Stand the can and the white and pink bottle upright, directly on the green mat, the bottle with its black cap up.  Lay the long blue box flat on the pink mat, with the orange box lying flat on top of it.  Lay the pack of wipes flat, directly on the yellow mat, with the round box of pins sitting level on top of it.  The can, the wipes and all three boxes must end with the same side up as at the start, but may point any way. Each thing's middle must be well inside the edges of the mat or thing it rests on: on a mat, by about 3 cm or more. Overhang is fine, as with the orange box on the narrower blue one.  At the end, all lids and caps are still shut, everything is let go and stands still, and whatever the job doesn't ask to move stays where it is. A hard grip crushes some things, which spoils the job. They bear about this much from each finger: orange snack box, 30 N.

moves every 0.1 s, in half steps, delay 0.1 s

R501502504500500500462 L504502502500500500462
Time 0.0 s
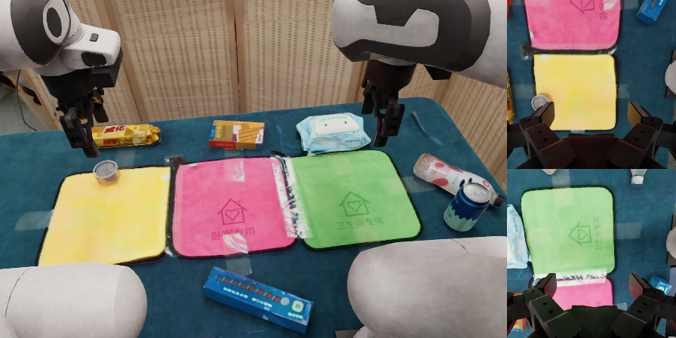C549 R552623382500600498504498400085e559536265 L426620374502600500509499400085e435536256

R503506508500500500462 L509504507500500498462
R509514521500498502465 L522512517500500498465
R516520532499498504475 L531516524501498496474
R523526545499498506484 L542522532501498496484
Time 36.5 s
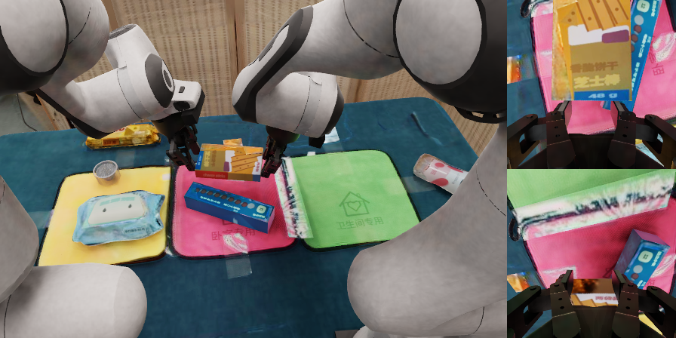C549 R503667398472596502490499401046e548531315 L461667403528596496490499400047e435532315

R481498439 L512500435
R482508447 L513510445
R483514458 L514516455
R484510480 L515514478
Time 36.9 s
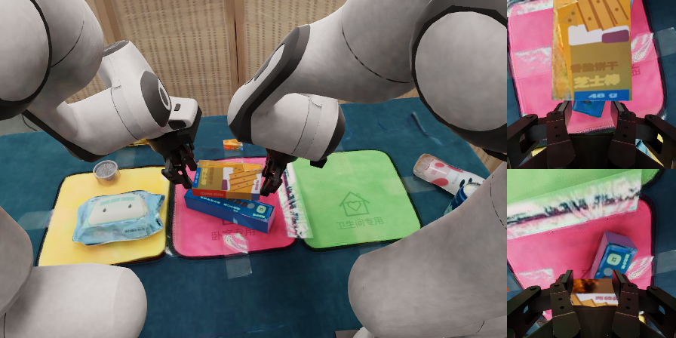C549 R502669386472596502490500401046e547529307 L460669390528596497490499400047e436530306

R483514492 L514516488
R482518496 L513520492
R483524494 L513526490
R484514496 L515518494
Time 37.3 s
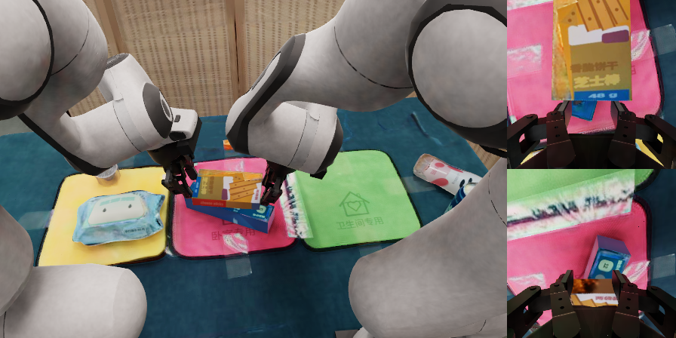C549 R502673383472596502490500401046e547530309 L460673387529596497491499400047e437530307

R484508502 L514512498
R484508502 L514512498
R484514502 L514516498
R484512502 L514514500
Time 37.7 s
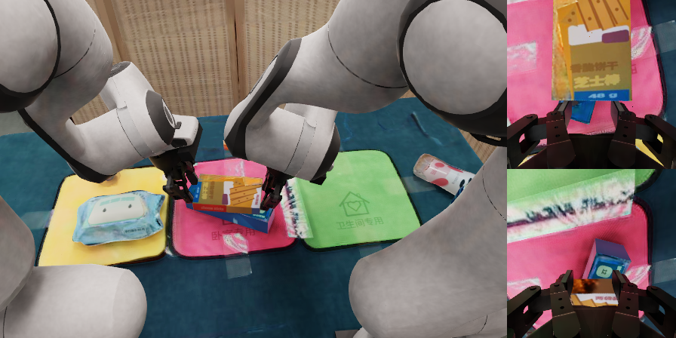C549 R502676382472596503490500401046e546530312 L460676387529596497491500400047e437531310

R483510504 L514514500
R483506504 L514510500
R483502504 L514504500
R483498504 L514500500
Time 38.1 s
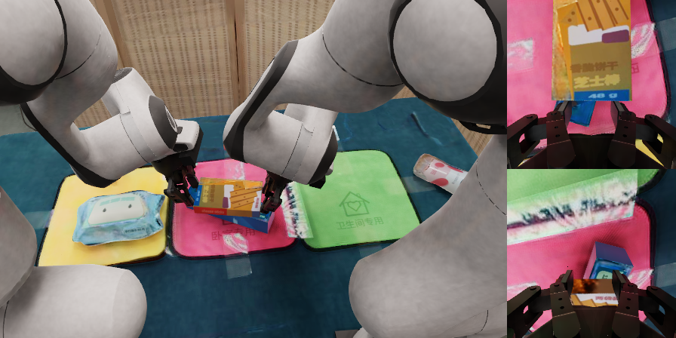C549 R502678382472596503490500401046e545531315 L460678387529596497491500400047e437532313

R484496502 L514498500
R482496502 L514498500
R482496502 L514498500
R484496502 L514498500
R484496502 L514498500
R484496502 L514498500
R494496501 L504498501
R504496501 L494498501
R512496500 L484498502
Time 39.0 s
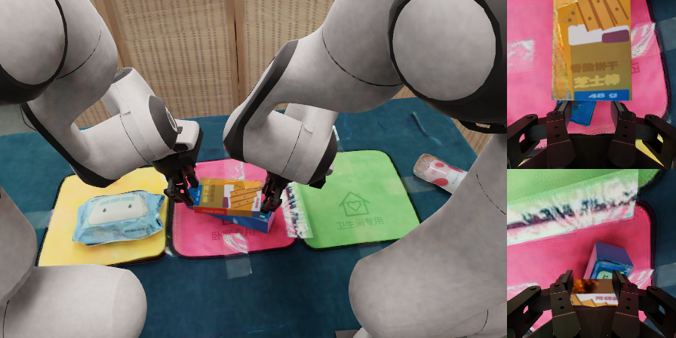C549 R502678382472596503490500401046e545531316 L460678387529596497491500400047e437532313

R520496499 L477498503
R516488498 L482488502
R510478499 L492480501
R518456498502496500500 L490462501
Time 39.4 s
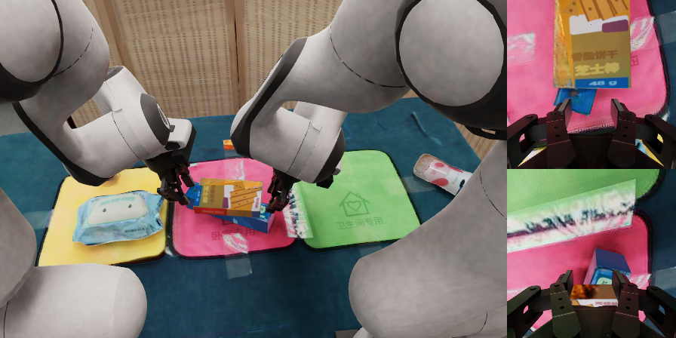C549 R506677382471596503490500401046e547530311 L457677387529596497490500400047e436531311

R532444498502492498500 L484454500
R545438496501490496500 L482454500
R545442496501490496500 L486462498
R545446498502488496500 L490468499
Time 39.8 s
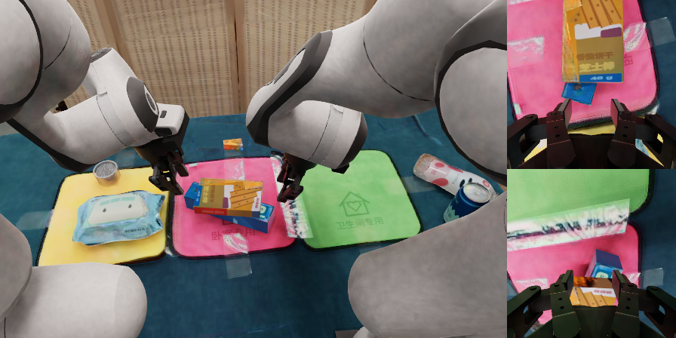C549 R512666382472596503496502400046e549529296 L454668388529596497490500400047e436530303

R549448496503486494500 L492482499
R553450497503484494500 L496492499
R555450497503484494500 L500504500
R536468499501490496500
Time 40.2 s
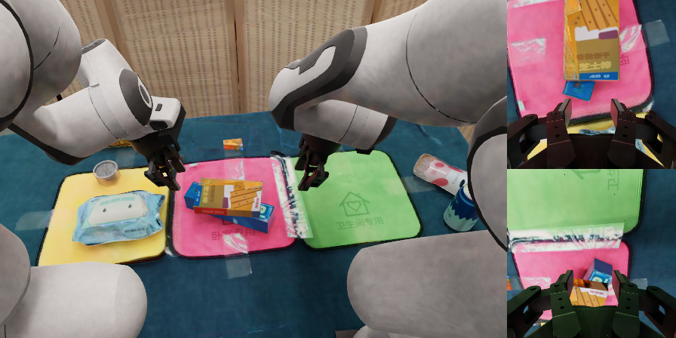C549 R521656381475597503505504400046e550531282 L453665388529596497490500400047e436529299

R537470497501490496539
R547468498503484494539
R559458499502486496535
R559466497501486496526
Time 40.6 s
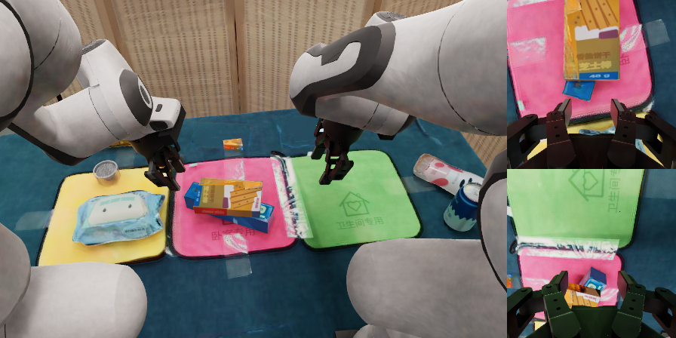C549 R530650381478598503515506401058e551533275 L453665388529596497490500400047e436529300

R557476497501484494518
R567486498503484494509e491506489
R571490497503482494500
R573496495503482494500
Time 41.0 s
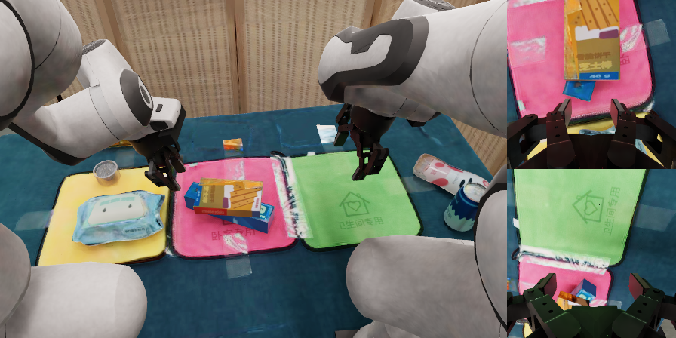C549 R543644380482598502526507404085e550535270 L453665388529596497490500400047e436529300

R573498497501484494500
R571498497501484496500
R571498497501484496500
R573500499503484494500
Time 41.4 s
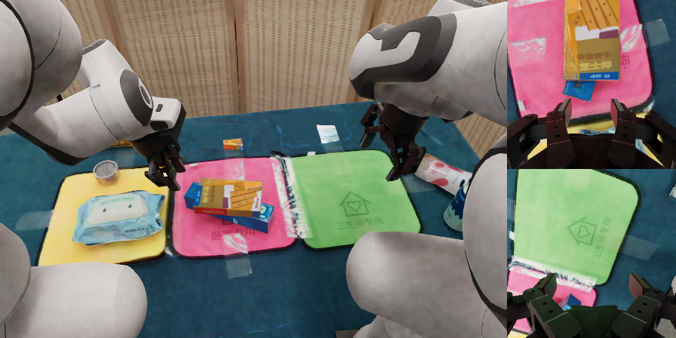C549 R558644379485599501539507408085e549535270 L453665388529596497490500400047e436529300

R573500499501484494500
R572500501501484494500
R572498501501484496500
R575500499501484496500
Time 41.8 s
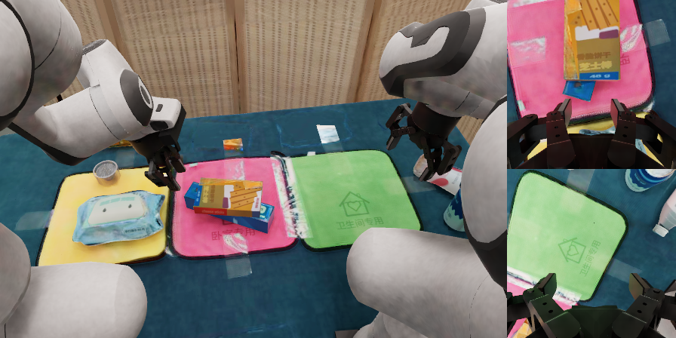C549 R575644378489599501551506414085e549533273 L453665388529596497490500400047e436529300

R573502499501484494500
R570508501501484494500
R570512501501482494500
R571520499501482494500
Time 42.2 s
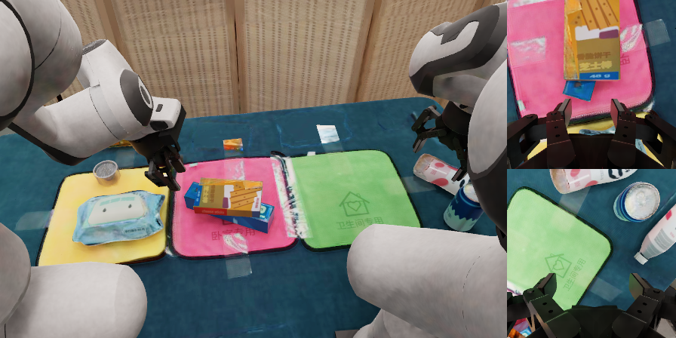C549 R587644378492600501560505420085e551532277 L453665388529596497490500400047e436529300

R570526501501484494500
R566530500501484496500
R563528500501486496500
R542516501501492496500
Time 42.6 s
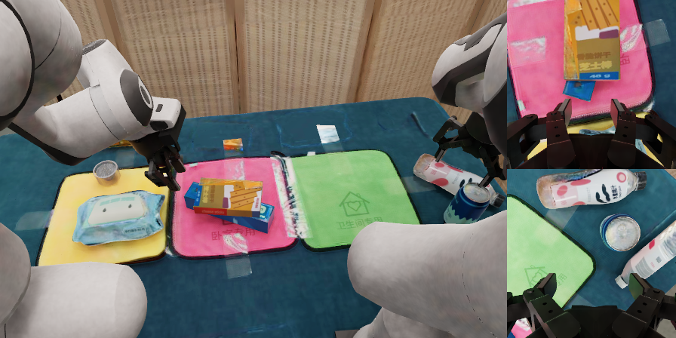C549 R603650377496600500571503429085e555530285 L453665388529596497490500400047e436529300

R532512502501492496500
R530512502501490496500
R538516501498492498500
R530514500
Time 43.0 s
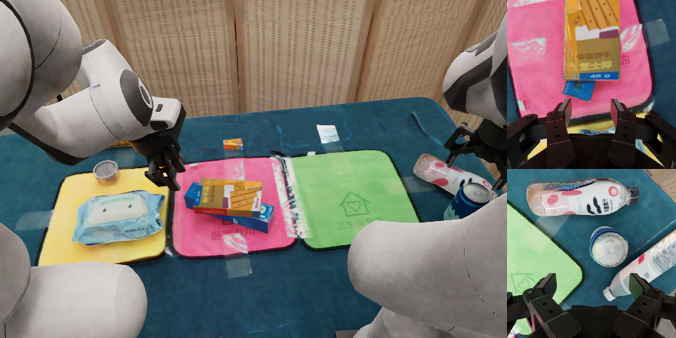C549 R609653377498600500575502434085e558529289 L453665388529596497490500400047e436529300

R522506505500496498500
R518506502
R518508500500496498500
R518510500
